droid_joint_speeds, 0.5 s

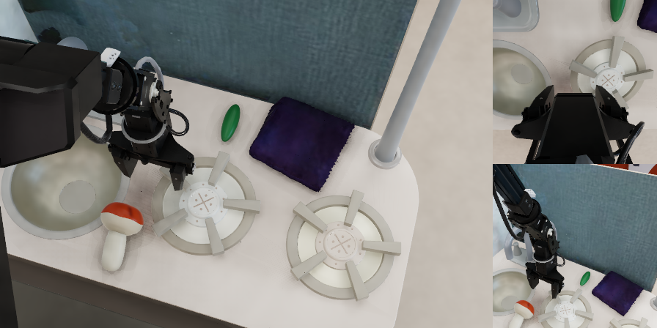R joints 2 29 29 0 33 6, 288 10 63, -5 0 -100, -6 -100 1, 56. Camera 12 -168 721, 42 10 -90, 24 -97 0

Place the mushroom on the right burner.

[0.05, -0.05, 0.10, 0.00, -0.02, 0.05, 0.00]
